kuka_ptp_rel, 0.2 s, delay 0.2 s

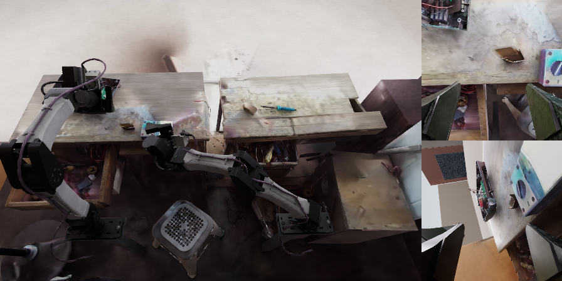R joints 68 154 133 -6 51 111, 363 205 116, 93 23 -29, -28 -9 -96, 80. L joints 1 97 87 -39 1 2, 438 406 185, 65 -1 -76, -2 -100 0, 86. Camera -183 -17 908, 53 -3 -85, -3 -100 1

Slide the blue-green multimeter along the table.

R: PTP_REL {A1 -0.07, A2 0.11, A3 -0.77, A4 1.43, A5 -0.23, A6 -0.14}
R: GRIP(86.6)
L: PTP_REL {A1 -3.01, A2 4.21, A3 3.97, A4 -1.29, A5 -2.10, A6 -2.69}
L: GRIP(86.9)
